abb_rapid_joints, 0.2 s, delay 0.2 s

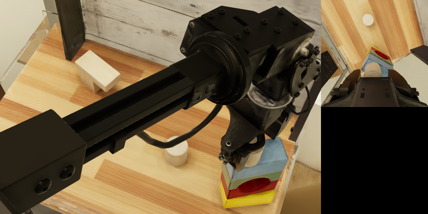R joints -22 1 19 2 70 -91, 264 -120 145, 0 -1 -100, 92 -40 1, 43. Camera 7 -129 604, 48 21 -85, 40 -92 0
MoveAbsJ [-22.1,1.1,18.8,2.4,70.1,-91.2], vmax, fine, tool0;
g_MoveTo 42.8;

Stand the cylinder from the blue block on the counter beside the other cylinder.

MoveAbsJ [-22.2,1.9,19.8,3.2,68.7,-91.7], vmax, fine, tool0;
g_MoveTo 19.4;
